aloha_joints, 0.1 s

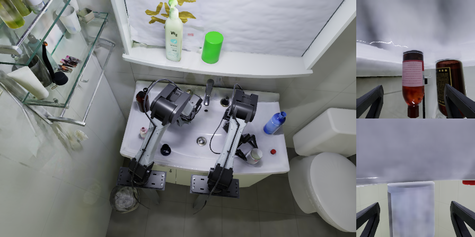R joints -14 155 80 -68 56 -33, 203 -357 34, -64 -70 -33, 74 -67 -1, 90. L joints -28 134 65 -4 -52 112, 418 84 62, 54 60 -59, -75 67 -1, 78. Camera -174 -3 1031, 48 3 -88, 10 -100 2
[-0.489, 2.333, 1.142, -0.065, -0.900, 1.958, 0.79, -0.251, 2.707, 1.393, -1.179, 0.982, -0.574, 0.91]

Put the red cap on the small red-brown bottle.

[-0.489, 2.333, 1.142, -0.065, -0.900, 1.958, 0.80, -0.152, 2.683, 1.494, -1.341, 0.854, -0.392, 0.92]
